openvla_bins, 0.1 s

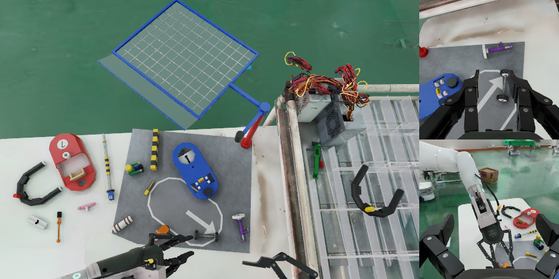R 42 255 409, -98 -12 13, 15 -93 32, 100. L -55 287 684, 77 -4 63, 7 100 -3, 37. Camera 918, 4 -34 -94

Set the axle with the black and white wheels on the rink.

128 128 128 128 128 128 255 128 130 137 130 123 131 74
